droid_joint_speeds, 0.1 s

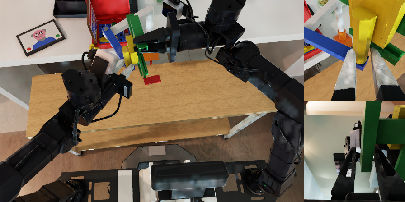R joints 35 117 -111 -5 61 90, 294 64 328, -11 99 -1, 3 -1 -100, 26. L joints -36 86 -56 -13 3 -3, 314 101 225, 82 -52 -24, -54 -84 -1, 20. Camera 6 55 705, 38 -3 -93, -6 -100 0

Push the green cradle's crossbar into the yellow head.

[-0.02, -0.05, 0.05, -0.02, 0.02, 0.00, 0.73, -0.04, 0.00, 0.01, -0.01, 0.05, -0.01, 1.00]
